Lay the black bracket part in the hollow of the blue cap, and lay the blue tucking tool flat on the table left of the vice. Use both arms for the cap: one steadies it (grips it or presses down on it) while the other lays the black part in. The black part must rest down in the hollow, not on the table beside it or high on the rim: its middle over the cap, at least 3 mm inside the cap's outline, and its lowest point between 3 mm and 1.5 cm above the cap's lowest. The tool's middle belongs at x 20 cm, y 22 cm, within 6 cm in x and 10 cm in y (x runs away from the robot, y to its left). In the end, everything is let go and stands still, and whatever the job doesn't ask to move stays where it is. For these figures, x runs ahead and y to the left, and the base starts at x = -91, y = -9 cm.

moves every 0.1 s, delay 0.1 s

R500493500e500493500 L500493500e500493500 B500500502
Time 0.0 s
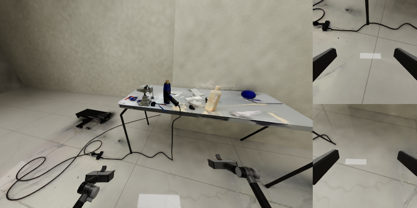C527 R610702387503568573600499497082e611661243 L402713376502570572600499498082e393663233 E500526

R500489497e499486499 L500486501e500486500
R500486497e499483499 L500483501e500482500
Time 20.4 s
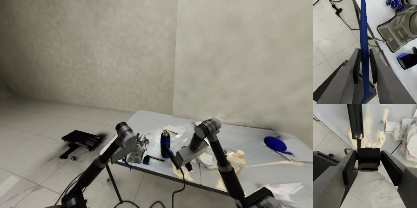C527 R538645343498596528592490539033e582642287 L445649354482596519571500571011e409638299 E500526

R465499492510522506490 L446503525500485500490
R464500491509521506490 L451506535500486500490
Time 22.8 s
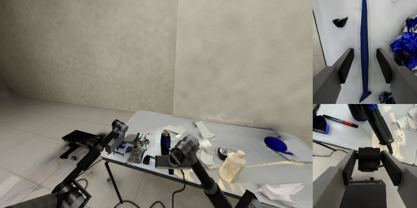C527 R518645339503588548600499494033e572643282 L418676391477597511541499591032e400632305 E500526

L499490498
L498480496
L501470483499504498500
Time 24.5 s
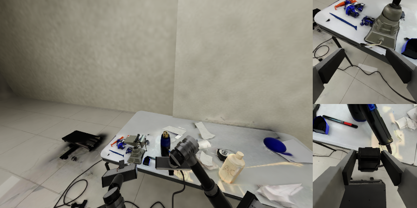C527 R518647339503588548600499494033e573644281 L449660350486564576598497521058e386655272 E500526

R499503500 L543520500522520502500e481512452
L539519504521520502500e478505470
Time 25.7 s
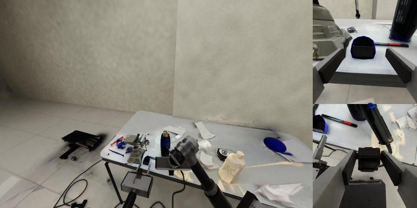C527 R518647339504588547600499494033e573644281 L479671359523521595597500477058e381661249 E500526

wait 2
R491502508501501500490 L500505506
R482503515503503500490 L500509513501499500500
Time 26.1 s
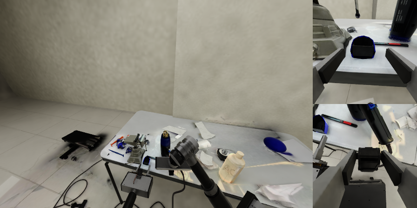C527 R517647340504588548600499494033e572644281 L479672359523521595597500477058e382661249 E500526

R472504521504504500490 L501506515e519506487
R465506526504505500490e482484513 L502502514e522507483
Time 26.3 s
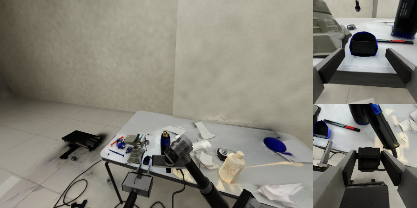C527 R513648344505587550600499491033e569642282 L479674362522520595597500477058e384662249 E500526

R464506527504506499490e481480516 L501502513
R464505528505505499490 L502501514
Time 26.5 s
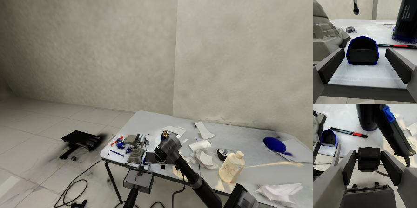C527 R505649350508585552599500486033e565639284 L480674365522520595597500478058e388663246 E500526

R465506526505505499490 L501499508e511503495
R466507525505505499490 L500499502e511503487
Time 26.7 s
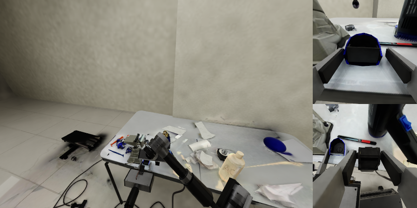C527 R498651357511583555598500482033e560635286 L480675368522520595597500478058e389663246 E500526

R470510520503503499490e481480509 L499502499
R475512514e490480514
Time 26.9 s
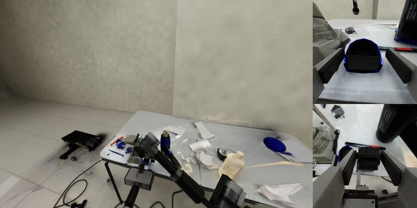C527 R493652361513581557598500479033e555632287 L480674368522520596597500478058e391663245 E500526

R481512514 L500500500500500500480
R483512512 L500500500500500500480e507502492
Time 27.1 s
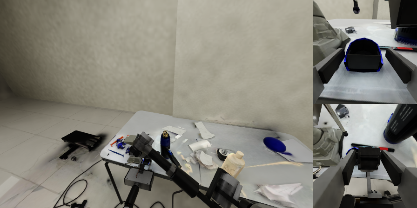C527 R487655365514581557597499478033e553627290 L480674368522520596597500478058e391663244 E500526

R490510511 L500501500500500500493e508502491
R496509509 L499501500500499499493
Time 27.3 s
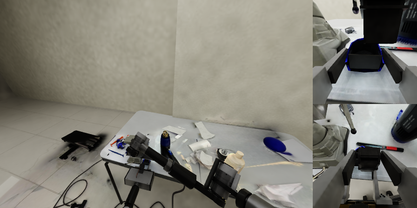C527 R483658368513581557597500478033e554620297 L480674368522520596597500478045e392664243 E500526

R498505504 L500500500500500500493
Re500502498
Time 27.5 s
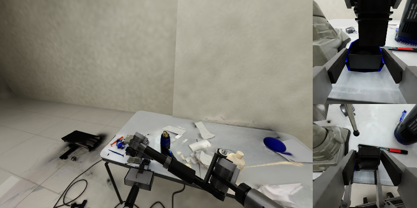C527 R482660369514581557597499478033e555617299 L480674368522520596598500478045e393664242 E500526

Re499505496
Re499505496
